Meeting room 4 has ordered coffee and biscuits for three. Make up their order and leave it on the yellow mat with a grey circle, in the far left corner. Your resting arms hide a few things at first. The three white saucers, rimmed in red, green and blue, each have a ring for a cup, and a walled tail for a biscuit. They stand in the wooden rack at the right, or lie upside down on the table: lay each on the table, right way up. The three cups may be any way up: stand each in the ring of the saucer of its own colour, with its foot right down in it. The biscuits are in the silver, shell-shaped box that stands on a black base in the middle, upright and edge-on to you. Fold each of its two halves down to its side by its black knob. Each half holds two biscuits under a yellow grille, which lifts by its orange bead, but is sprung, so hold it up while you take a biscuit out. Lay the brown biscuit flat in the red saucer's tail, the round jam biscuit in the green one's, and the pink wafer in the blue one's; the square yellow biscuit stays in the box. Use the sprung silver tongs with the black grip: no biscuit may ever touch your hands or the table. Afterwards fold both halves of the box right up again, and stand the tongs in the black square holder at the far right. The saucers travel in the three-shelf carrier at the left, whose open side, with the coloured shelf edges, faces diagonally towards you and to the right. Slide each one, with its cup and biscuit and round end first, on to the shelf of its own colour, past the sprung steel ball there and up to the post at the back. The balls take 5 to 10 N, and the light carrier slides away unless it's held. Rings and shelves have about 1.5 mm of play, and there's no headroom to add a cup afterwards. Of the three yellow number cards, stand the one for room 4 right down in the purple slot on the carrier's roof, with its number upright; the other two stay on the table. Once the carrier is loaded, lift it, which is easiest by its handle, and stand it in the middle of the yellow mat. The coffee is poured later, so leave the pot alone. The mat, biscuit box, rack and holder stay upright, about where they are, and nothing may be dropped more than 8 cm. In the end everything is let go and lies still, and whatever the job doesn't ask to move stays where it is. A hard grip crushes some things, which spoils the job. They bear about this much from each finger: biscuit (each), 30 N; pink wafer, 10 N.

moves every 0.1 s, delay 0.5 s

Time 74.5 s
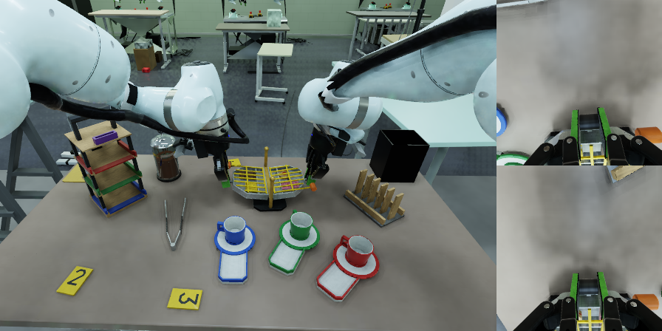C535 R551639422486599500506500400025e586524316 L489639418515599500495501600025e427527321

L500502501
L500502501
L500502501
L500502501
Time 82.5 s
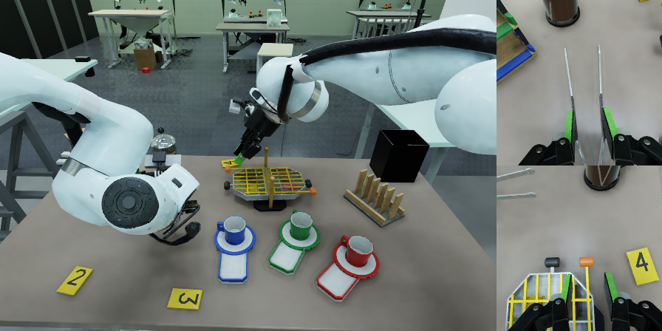C535 R495623434442582497495500600043e587538333 L457624383491572569599500512037e402510272

L502430511492517501500
L503432512491518501500
L504437516489523503500
L505438519488527504500
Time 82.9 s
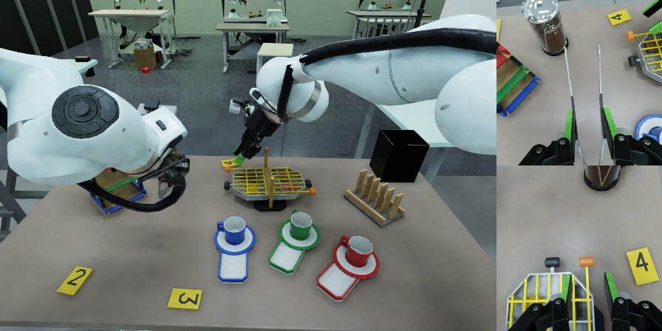C535 R495623434442582497495500600043e587538333 L458594388504578563600501492037e386513262

L505451522488529505500
L505461522488530506500
L505480521489530507500
L504489522490529508500
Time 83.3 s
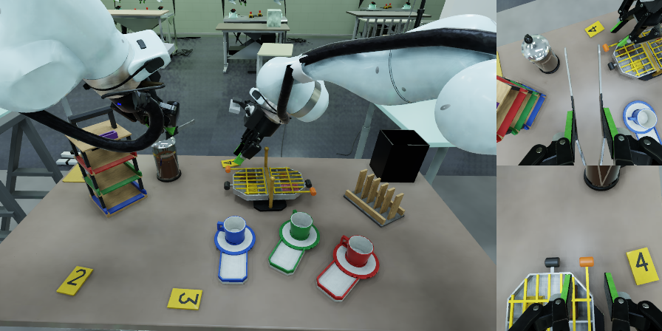C535 R495623434442582497495500600043e587538333 L459568394518585549593502463037e378514268

L504512523492529509500
L504526523493530509500
L503546521494526508500
L503554519496523507500
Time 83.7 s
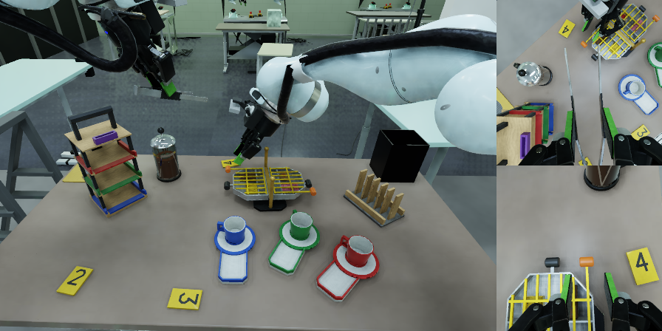C535 R495623434442582497495500600043e587538333 L461556401524593527572502431037e384513281

L503559516497520506500
L502558516498517505500
L501548513499514504500
L503539510500512503500
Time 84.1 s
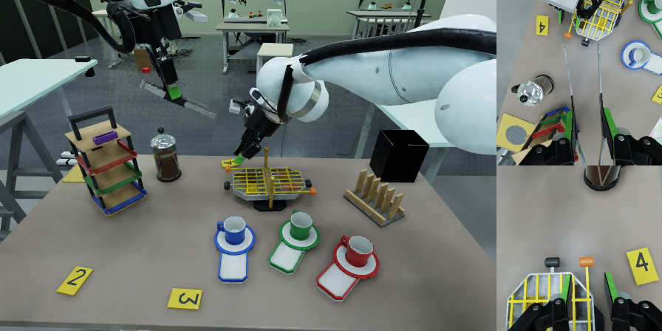C535 R495623434442582497495500600043e587538333 L462568410516598508538501407037e405512293

L502523506500508501500
L501514504500504500500
L501502503
L501498501
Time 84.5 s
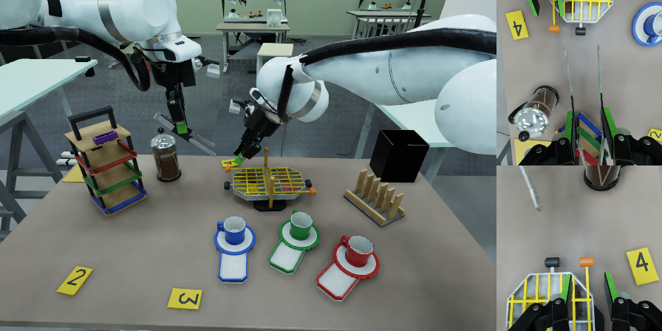C535 R495623434442582497495500600043e587538333 L463596416505600501511500401037e424516300

L500497501
L500497501
L500497501
L501497501
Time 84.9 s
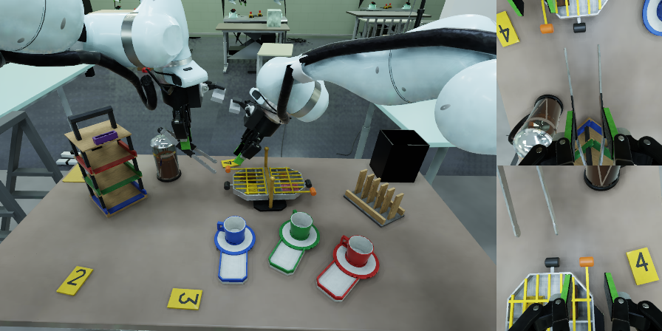C535 R495623434442582497495500600043e587538333 L464602417503600500506500400037e428518302

L501498501
hold
hold
hold
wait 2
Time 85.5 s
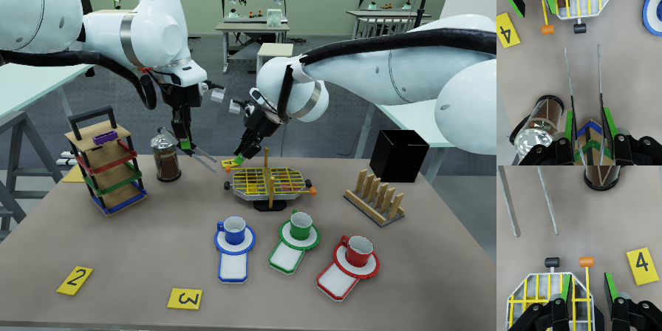C535 R495623434442582497495500600043e587538333 L464601417504600501505500400037e428518302

R495506499
R490513499
R483523499
R480527500500499500500
R484520501
R489513502
R496504501500500500460
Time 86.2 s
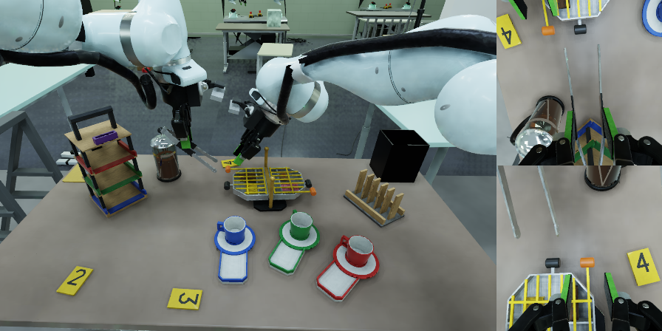C535 R493627433442582497494500600043e586540334 L464601417505600501505500400037e428518302

R498502500500500499460
R499500501500500500460
R500500501500500500471
R500501500500500500478
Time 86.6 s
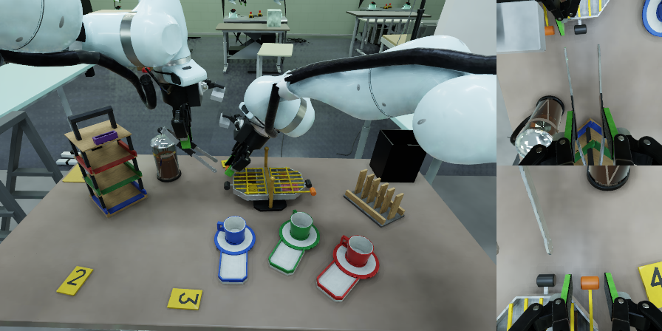C535 R487634433442582496493500600041e583544337 L464601417505600501505500400037e428518302

R500501500500500500478
R501493500500500503478
R501485500499500506490
R507468501499500512490
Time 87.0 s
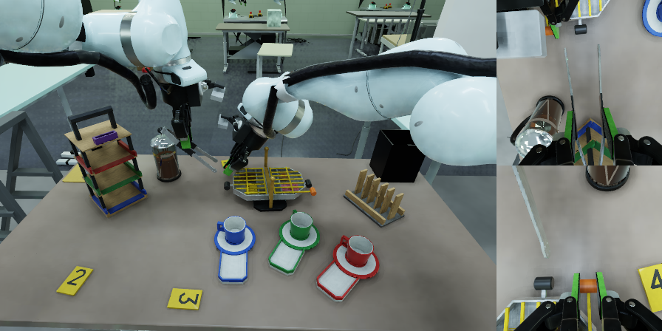C535 R487634433443582496494500600022e583544337 L464601417505600501505500400037e428518302

R512457501499500515490
R522455501499500517490
R528460502499500517490
R531471502499500517490 L509503500
R533477502500500515490 L517506501
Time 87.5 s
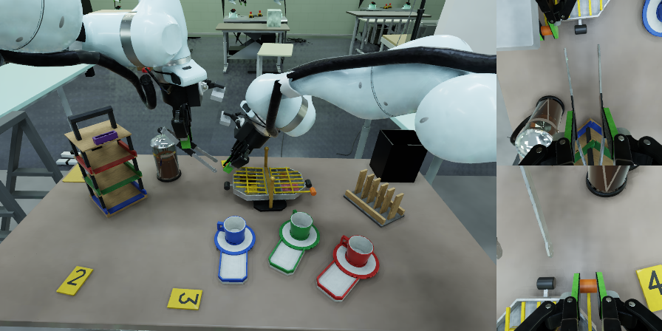C535 R488628433436577495494501600022e587542336 L464601417505600501505500400037e428518302

R525486502500501510490 L535512502500500500500
R516493501500501506490 L545516504
R504499500 L538513504
L523508503500500499500
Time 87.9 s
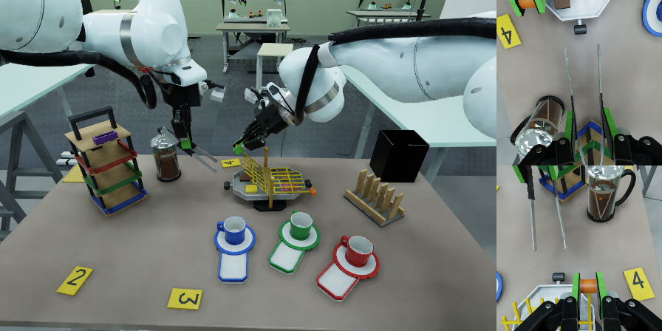C535 R500610433417556494493501600022e599535334 L466602417505600501505500400037e430519303

L507500501
hold
hold
hold
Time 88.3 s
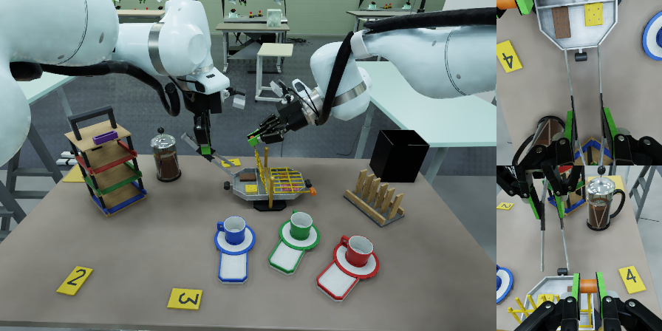C535 R505607434413549494494501600022e604534333 L481608418505600501505500400037e436522305

hold
hold
hold
hold
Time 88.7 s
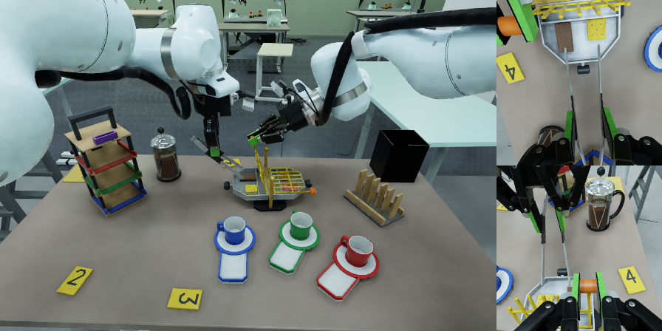C535 R505607434413549495494500600022e604534333 L483608418506600500504500400037e438524306

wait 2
L502502505500499501500
L505505509
L510511517499498501500
L515515522499497500500
L512517517
L509516507
L504512500
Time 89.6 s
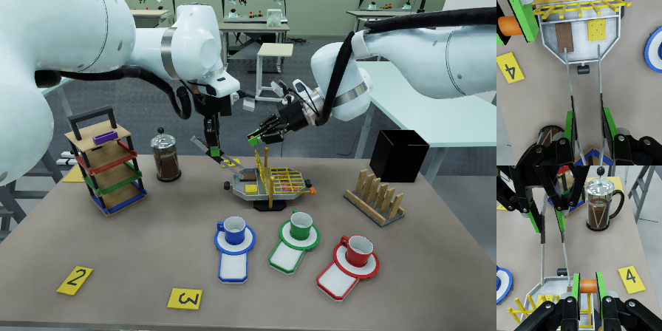C535 R505607434413549495494500600022e605534333 L483608419505600501505500400037e440526308

L502509501
L501506501500500500491
L502502502500500500491
L501500502500500500493
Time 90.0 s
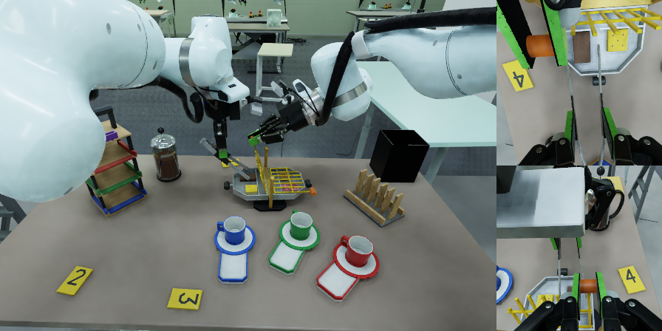C535 R505607434413549495494500600022e605534333 L487615425504600500508499400037e445531313

hold
hold
hold
L499493501
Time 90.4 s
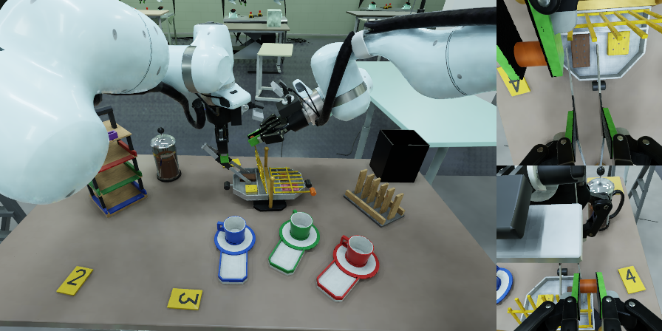C535 R505607434413549495494500600022e605534333 L488617425504600500508500400029e445532313

L498484500
L487472498
L476467497
L476459489500499500500
L484455481500498500500
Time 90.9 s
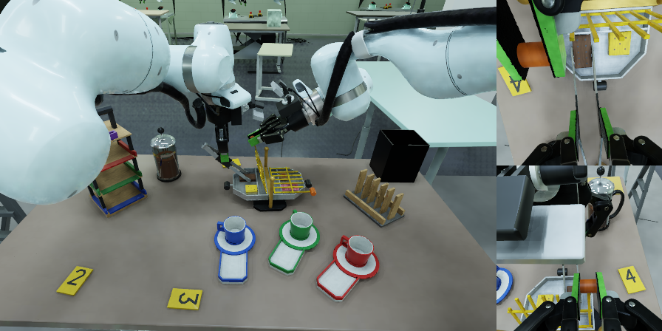C535 R505607434413549495494500600022e605534333 L488616425504600500508500400029e444531313

L505450469500495500500
L518449464500493500500
R493504500500499497490 L526452460500492501500
R486507499501499494490 L525454459500491501500
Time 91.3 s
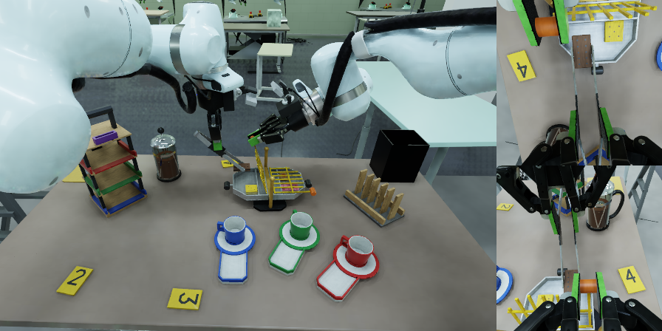C535 R505607434413549495494500600022e605534333 L481603424505600500509499400029e439527310

R473518499501500488490 L527462454500491500500
R466527499501500485490 L530469450501490500500
R467537499501500482490 L533483446501489501500
R473542500501500482490 L535491444501489501500
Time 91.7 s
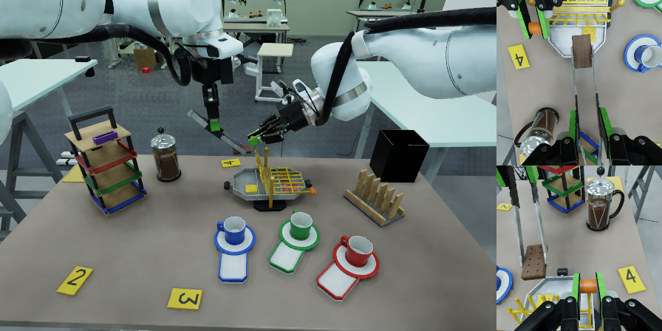C535 R504608434415552494494500600022e602534333 L488579408505600500520499402029e430519301

R485540502501501484490 L535503444500489500500
R492538503501500485490 L535509445501489499500
R497526503500500490490 L534520447501489500500
R499516504500501494490 L534525448501489500500
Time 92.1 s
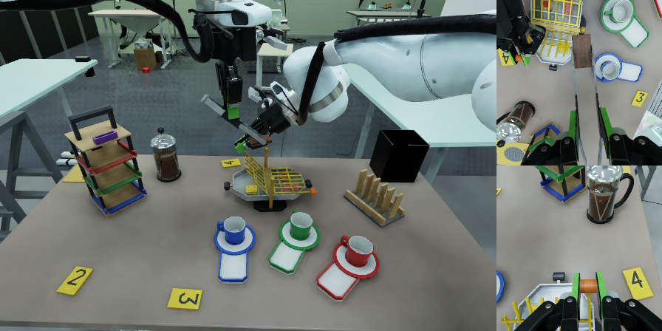C535 R491620432428569495493500600022e593538335 L502568387505600502534500406029e423514294

R500502504 L519517472501494500500
R500501504 L504505494
R500500504 L494497505
R500500504 L497499500
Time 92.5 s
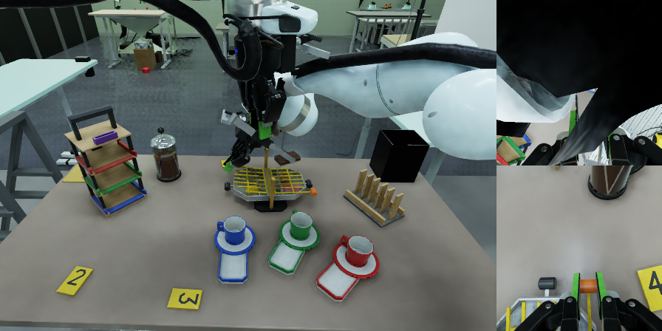C535 R487634432442581495493501600022e585543337 L515571366505600502548500412029e419512289

R500500504 L501502498
R500500504
R500500504
R500500504
